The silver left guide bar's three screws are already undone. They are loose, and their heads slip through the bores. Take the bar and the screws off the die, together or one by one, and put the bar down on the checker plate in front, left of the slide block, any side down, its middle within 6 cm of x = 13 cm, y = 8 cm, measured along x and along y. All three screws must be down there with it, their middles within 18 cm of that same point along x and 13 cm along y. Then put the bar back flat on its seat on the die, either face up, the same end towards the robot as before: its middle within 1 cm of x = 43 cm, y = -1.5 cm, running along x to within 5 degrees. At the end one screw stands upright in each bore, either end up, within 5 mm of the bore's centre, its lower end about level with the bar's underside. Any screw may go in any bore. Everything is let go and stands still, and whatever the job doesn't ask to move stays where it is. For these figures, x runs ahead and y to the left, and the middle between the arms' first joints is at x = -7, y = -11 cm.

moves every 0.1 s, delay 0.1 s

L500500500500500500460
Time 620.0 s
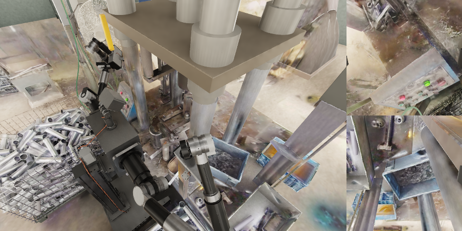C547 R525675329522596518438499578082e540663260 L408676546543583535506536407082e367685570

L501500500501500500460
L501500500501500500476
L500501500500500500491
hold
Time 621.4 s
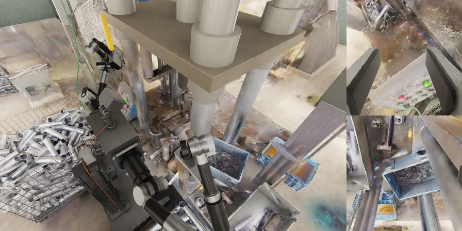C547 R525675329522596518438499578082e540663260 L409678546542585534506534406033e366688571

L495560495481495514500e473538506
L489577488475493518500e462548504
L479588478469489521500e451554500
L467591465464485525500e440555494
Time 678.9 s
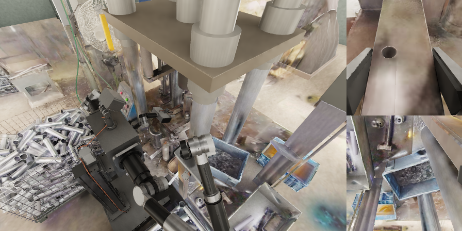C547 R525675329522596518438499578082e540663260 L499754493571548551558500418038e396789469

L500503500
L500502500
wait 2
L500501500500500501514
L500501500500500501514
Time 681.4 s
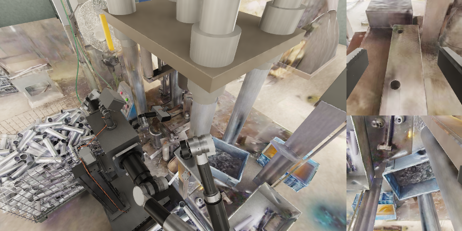C547 R525675329522596518438499578082e540663260 L498745494573539556561500421051e397789471

L477493525508489489500e475511523
L471489525511488487500e468512529
L466486521514490484500e461512534
L462483513516493481500e453511537
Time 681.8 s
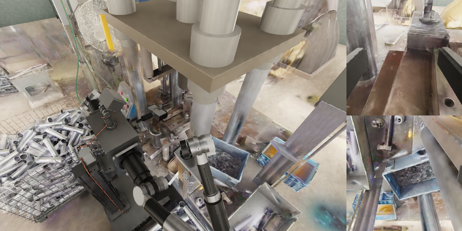C547 R525675329522596518438499578082e540663260 L488740504568517572573496432051e386793480

L460482503517497481500e449508538
L460483491517501481500e447504538
L461485481517505482500e447499536
L463489472516509485500e447496534
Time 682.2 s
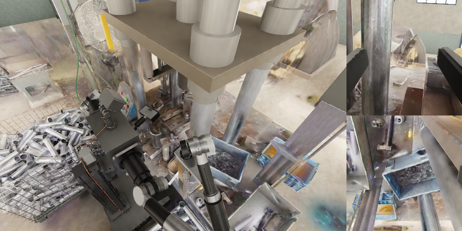C547 R525675329522596518438499578082e540663260 L471731503565478573573490432051e365796496

L466494468514512488500e450493530
L470498467512513491500e456491526
L474501470509511494500e464490521
L480502476506509496500e474492515
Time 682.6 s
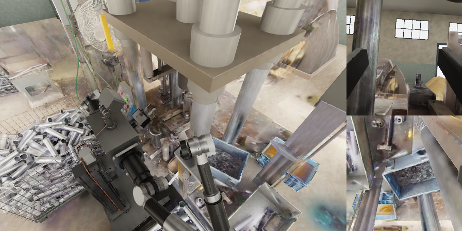C547 R525675329522596518438499578082e540663260 L457728489570454554558493419051e346793507

L489502486504506498500e484495509
L496502496e493498504
hold
hold
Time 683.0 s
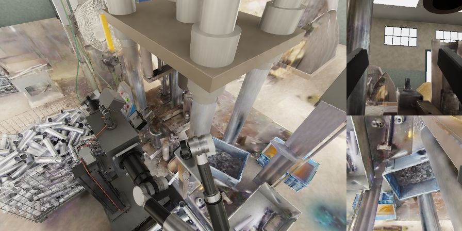C547 R525675329522596518438499578082e540663260 L453729484572449547552495415051e340791510

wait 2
L499508499498499502500e497502492
L497532497492497508500e486507475
L493561491486494517500e472510453
L484583482482492524500e461508435
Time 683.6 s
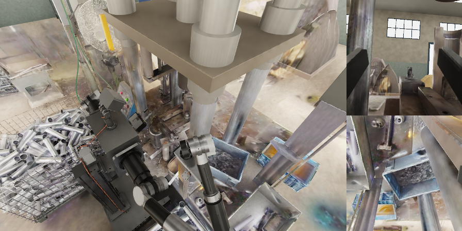C547 R525675329522596518438499578082e540663260 L452738484574459553556493417051e335792503

L473593472480491527500e454501425
L463592462480491529500e452493422
L458580458481493528500e456485428
L461559461485495522500e465482443
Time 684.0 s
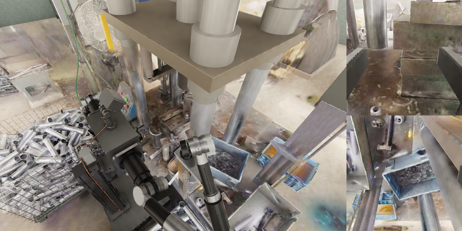C547 R525675329522596518438499578082e540663260 L440775471573506568568496427051e318792475

L473535473491497514500e479487464
L489513488497499506500e492494485
L498502498
hold
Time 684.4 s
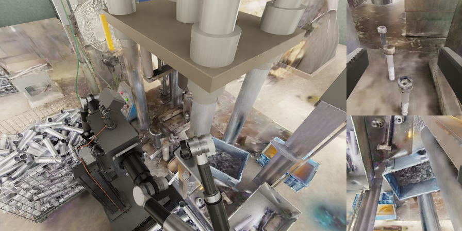C547 R525675329522596518438499578082e540663260 L431788462568527569571500430051e310787461

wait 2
L501508501498500502500e500500498
L502524501494500507500e500499494
L502526501493500508500e500499493
L501512501497499504500e501500496
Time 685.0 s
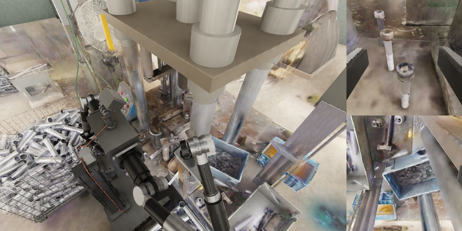C547 R525675329522596518438499578082e540663260 L431794462566534567571501430051e310787460

L500502500
hold
hold
hold
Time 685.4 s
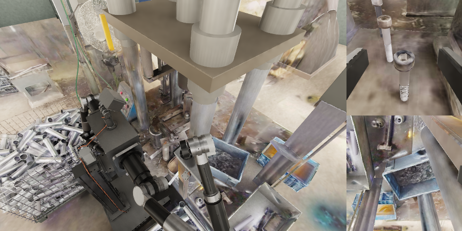C547 R525675329522596518438499578082e540663260 L432796462565537567572501430051e310787459

L500500500500500500460
L500500500500500500460
L500500500500500500474
L500500500500500500488
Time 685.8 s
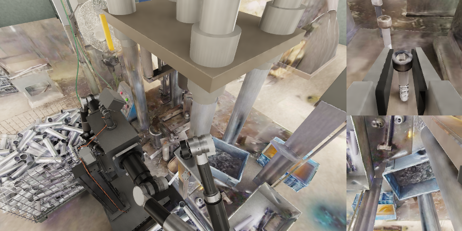C547 R525675329522596518438499578082e540663260 L432796462565537567572501430012e310787459

L500501500500500500488
L500500500500500500489
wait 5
L512483509503502494490e505504510
L539438528513506480490e519513532
L557385539525510465490e535519554
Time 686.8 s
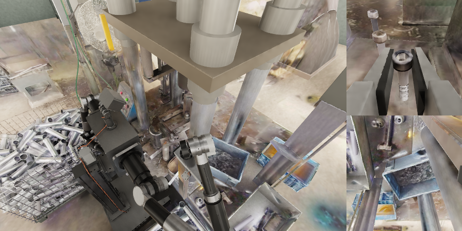C547 R525675329522596518438499578082e540663260 L436789465569528566569499428012e313789463

L549357532532513460490e543517566
L528366515532512466490e541510563
L510411503522507478490e529504543
L502465500509503491490e512501518
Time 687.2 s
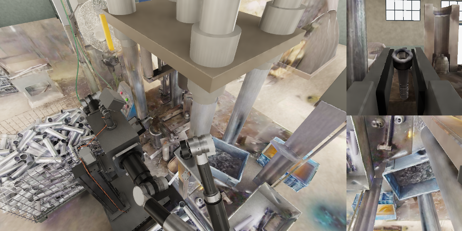C547 R525675329522596518438499578082e540663260 L453736475578464552555500417012e327794485

L500494500
hold
hold
hold
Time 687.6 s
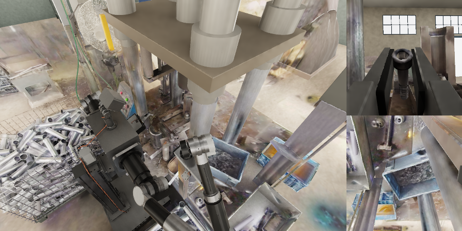C547 R525675329522596518438499578082e540663260 L453731475577458548554502416012e330795489

hold
L502499502500499501490e503501498
L508499510500497502490e509503498
L515498521500495504490e517504500
L522496530499493506490e526505500
L526494536499492507490e533506501
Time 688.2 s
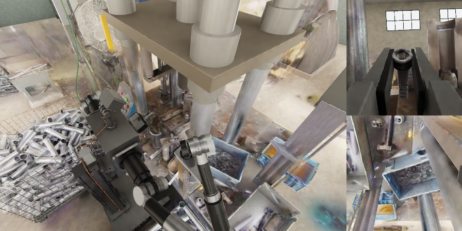C547 R525675329522596518438499578082e540663260 L458732481577463552558505419012e334796489

L529492538499493507490e537505501
L531490538499494508490e540503501
L532488536498496509490e544502501
L532486531498498509490e544500502
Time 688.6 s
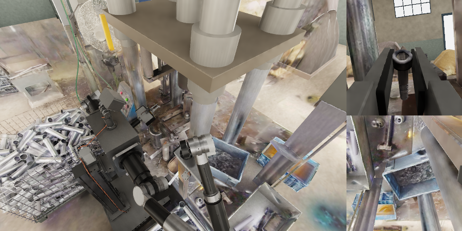C547 R525675329522596518438499578082e540663260 L471729497575474560565512425012e350797489

L531484526499499508490e543498501
L528483520499501507490e540496501
L525484515499503506490e535495501
L521485510500503504490e528495501
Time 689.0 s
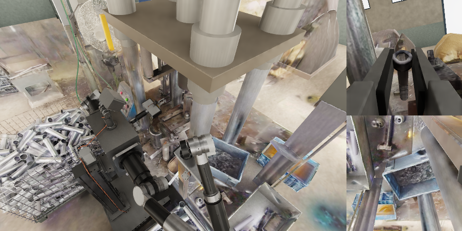C547 R525675329522596518438499578082e540663260 L483724507578485561562520424012e366797490

L515488506500502503490e522496500
L509492503e513497500
L503496501e505499500
hold
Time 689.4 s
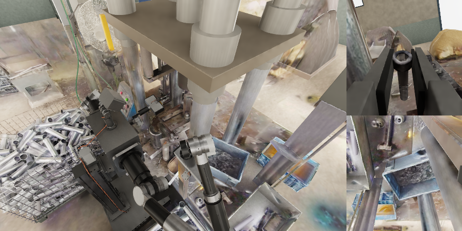C547 R525675329522596518438499578082e540663260 L489720509580488558560522423012e375795490

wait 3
L506502505497500502490e508499495
L521509516490499507490e530495479
L537518521482499512490e553487459
L548526510476504516490e565478445
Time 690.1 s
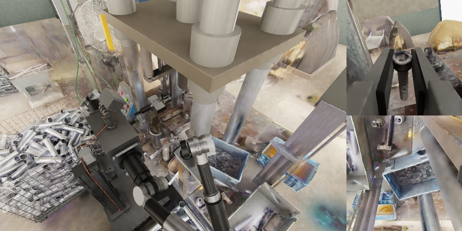C547 R525675329522596518438499578082e540663260 L495723514580501560559519421012e383793483

L552528488474511516490e564470441
L545522471477515513490e551468448
L529512473485512507490e531477466
L512502487494505502490e511490486
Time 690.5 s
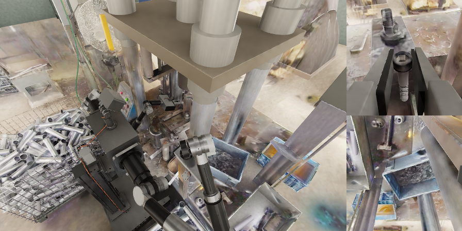C547 R525675329522596518438499578082e540663260 L514734509584536541543502410012e406783464

L502499497
hold
hold
hold
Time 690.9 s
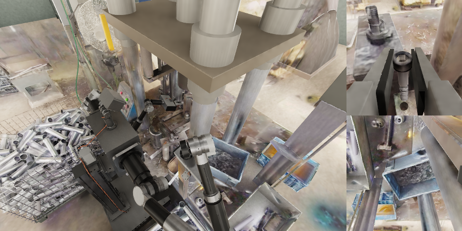C547 R525675329522596518438499578082e540663260 L516735507585538538541500409012e408781460

L500508501e492505500
L500524501e480512498
L499529501e477514498
L499517500e487507499
L500504499
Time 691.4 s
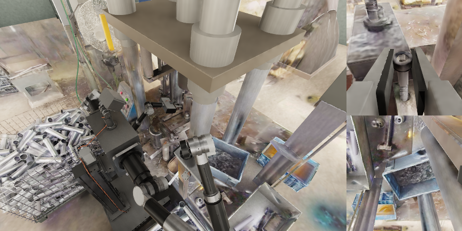C547 R525675329522596518438499578082e540663260 L516742507584538538541500409012e403784460

hold
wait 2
L500507500e493504500
L500520500e484509498
L500524500e481509497
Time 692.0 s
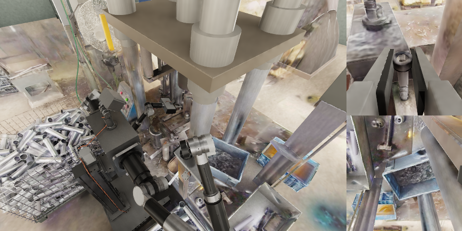C547 R525675329522596518438499578082e540663260 L516744507585537538541499409012e401785460

L499514500e490505499
L499503500
hold
hold
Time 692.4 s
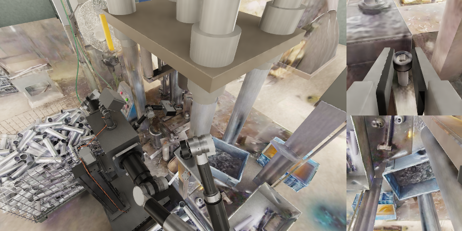C547 R525675329522596518438499578082e540663260 L516749507585538538541499409012e397787459

hold
L500500500500500500520
L500500500500500500520
L500500500500500500511
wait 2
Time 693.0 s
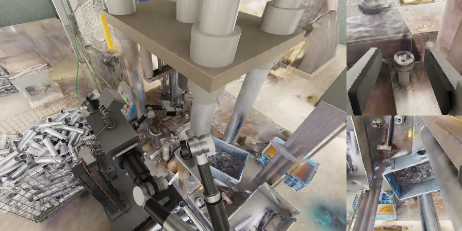C547 R525675329522596518438499578082e540663260 L516749507585538538541499409031e398787458

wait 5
L494491495500497500500e503497491
L480474489500492501500e511489476
L476469486499491501500e514487473
L488483491499496500500e507493486
L499496497
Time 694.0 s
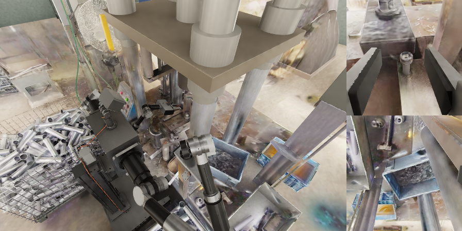C547 R525675329522596518438499578082e540663260 L509741503580540545549500413031e401784452

hold
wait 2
L498500501500499499500e498501501
L494499505501497499500e495504506
L489499510504494499500e492508512
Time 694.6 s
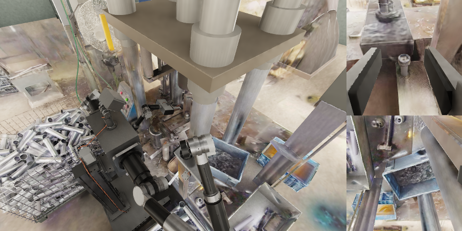C547 R525675329522596518438499578082e540663260 L508740504580539546551499414031e400784452

L483498514506491497500e486512518
L478497515507489496500e481515523
L474495515508488494500e477516528
L471492512510489492500e472516532
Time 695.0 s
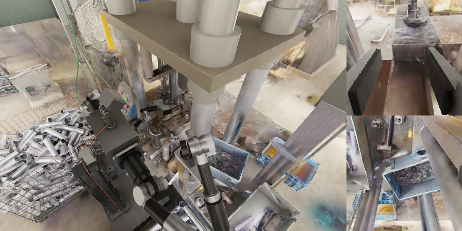C547 R525675329522596518438499578082e540663260 L500739510574530561563503422031e394789460

L468491508512490491500e467516535
L466490502513491489500e464514537
L465489496513493487500e461512539
L465490489513496486500e459509540
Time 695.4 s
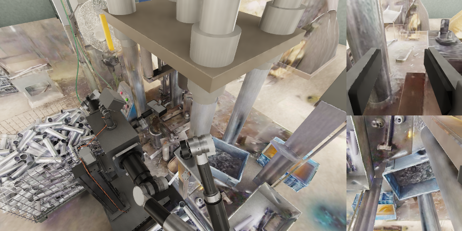C547 R525675329522596518438499578082e540663260 L486734512566507575575504434031e381795475

L465491483513500485500e456506539
L465493478513503486500e455503538
L466497474512505487500e457499536
L468499472510507488500e460496534
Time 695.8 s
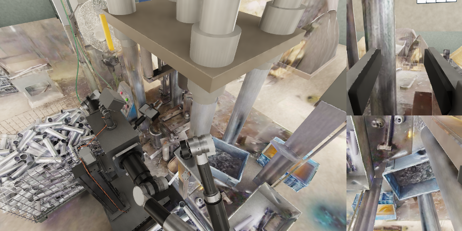C547 R525675329522596518438499578082e540663260 L471730505565478573575499434031e363797490

L469501471508509489500e462494530
L472502472507510491500e465492527
L475504476506509493500e470492523
L479504480504508494500e476492518
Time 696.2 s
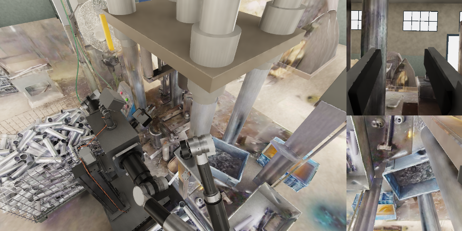C547 R525675329522596518438499578082e540663260 L458729493568459561565495424031e348795502

L485503485503506496500e483494512
L491502491502503498500e490496507
L496501497e496499503
hold
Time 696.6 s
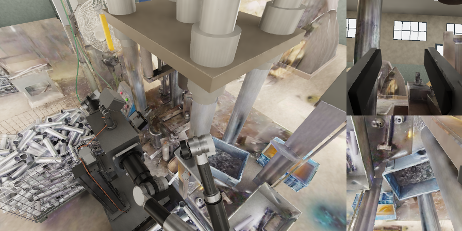C547 R525675329522596518438499578082e540663260 L453730487570454554559495420031e341793506

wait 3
L500513499497500504500e493501493
L498546498490499514500e475504474
L490584492482497525500e455504452
L477608482477496532500e442499437
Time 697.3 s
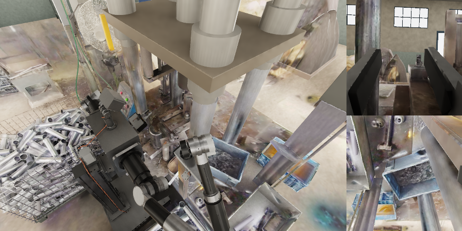C547 R525675329522596518438499578082e540663260 L452744487575470559561495421031e334793500

L465610470477496533500e440491434
L460593466480497529500e448485443
L469558474487499519500e466487464
L486522489495500508500e486493486
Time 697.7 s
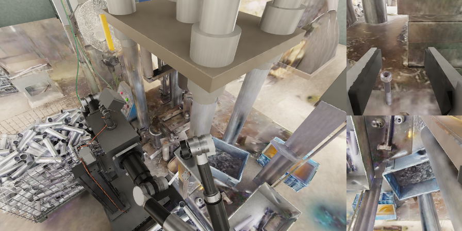C547 R525675329522596518438499578082e540663260 L438784475574521564566499424031e313790477

L497504498
hold
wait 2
L501509501498500503500e501500498
L503524502494500508500e502501494
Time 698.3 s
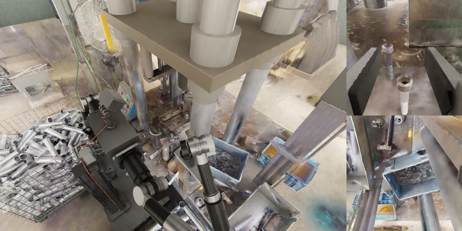C547 R525675329522596518438499578082e540663260 L436789474572527563566501424031e310789474

L503526502494500508500e503501493
L501512501497499504500e502501496
hold
hold
